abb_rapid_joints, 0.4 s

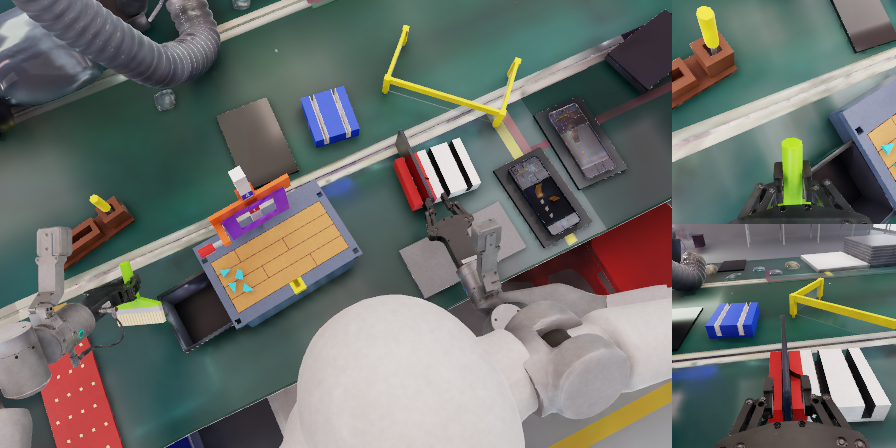R joints -47 71 -30 -132 25 -32 -65, 300 -273 100, 99 -7 -16, -8 -100 -1, 25. L joints 64 88 -58 -114 -98 51 -4, 395 305 139, 43 -40 -81, -35 -90 26, 17. Camera 90 43 1037, 26 -12 -96, -42 -91 0
T_ROB_R: MoveAbsJ [-46.9,71.0,-29.8,-132.4,24.7,-31.7,-65.0], vmax, fine, tool0;
T_ROB_R: g_MoveTo 25.0;
T_ROB_L: MoveAbsJ [64.4,88.5,-57.9,-113.7,-98.3,51.2,-4.2], vmax, fine, tool0;
T_ROB_L: g_MoveTo 16.9;

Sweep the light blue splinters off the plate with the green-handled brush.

T_ROB_R: g_MoveTo 25.6;
T_ROB_L: MoveAbsJ [61.7,83.3,-53.7,-114.5,-91.3,44.9,-11.9], vmax, fine, tool0;
T_ROB_L: g_MoveTo 0.0;
